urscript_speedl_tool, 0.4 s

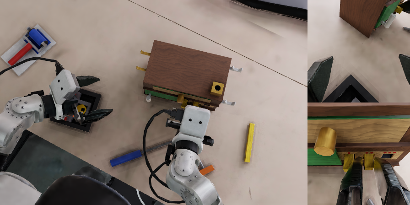R 90 778 140, 21 51 83, 97 0 -25, 17. L -119 780 170, 87 39 28, 40 -27 -87, 82. Camera 832, 0 98 19, 100 0 0

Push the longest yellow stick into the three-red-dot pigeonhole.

speedl(in_tool([-0.007, -0.001, -0.018, 0.00, 0.00, 0.00]), a=5) # right
rq_move(207) # right
speedl(in_tool([0.000, 0.000, 0.000, 0.00, 0.00, 0.00]), a=5) # left
rq_move(0) # left
